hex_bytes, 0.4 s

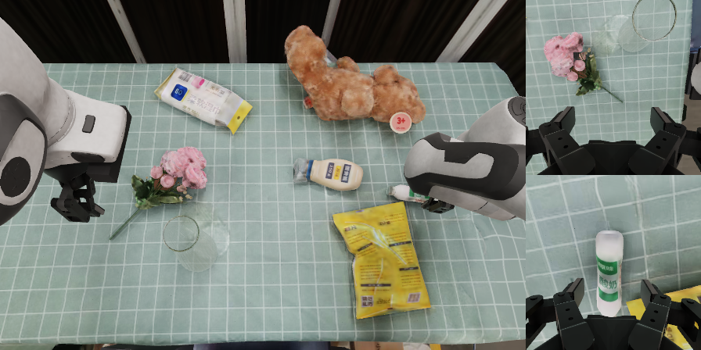R 390 749 259, 0 100 -1, -18 -1 -98, 63. L -241 513 187, -1 100 -1, -5 -1 -100, 85. Camera 814, 1 93 37, 100 -2 0

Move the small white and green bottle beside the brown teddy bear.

7F87FA9C78158007DFB9D800800800800800800005
